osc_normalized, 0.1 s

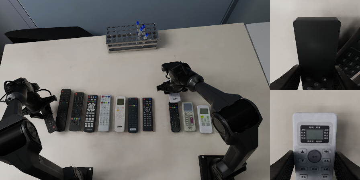R 349 -161 59, 15 -1 -99, 6 -100 2, 53. L 282 423 61, -19 -10 -98, 41 -91 1, 39. Camera 5 12 886, 40 0 -92, -7 -100 -4

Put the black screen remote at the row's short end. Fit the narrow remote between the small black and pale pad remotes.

[-0.047, -0.086, 0.001, -0.001, -0.007, 0.018, 0.25, 0.029, -0.158, 0.002, -0.004, 0.001, -0.297, 0.53]
